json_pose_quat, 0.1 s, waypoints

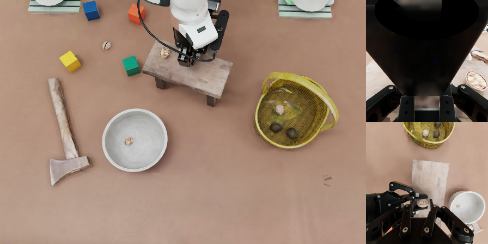R 401 48 226, 1 1 -100, 97 -25 0, 49. L 403 44 208, 93 -24 -29, -25 -97 0, 32. Camera 873 49 1033, -31 -2 -95, -3 100 -1
{"right": {"position": [0.401, 0.048, 0.226], "rotation": [0.003, -0.791, -0.612, -0.006], "gripper": 0.049}, "left": {"position": [0.403, 0.044, 0.208], "rotation": [0.074, 0.798, -0.102, 0.590], "gripper": 0.032}}

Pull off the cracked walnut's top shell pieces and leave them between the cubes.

{"right": {"position": [0.401, 0.045, 0.226], "rotation": [-0.001, -0.791, -0.612, 0.000]}, "left": {"position": [0.402, 0.045, 0.207], "rotation": [0.076, 0.802, -0.100, 0.585], "gripper": 0.000}}
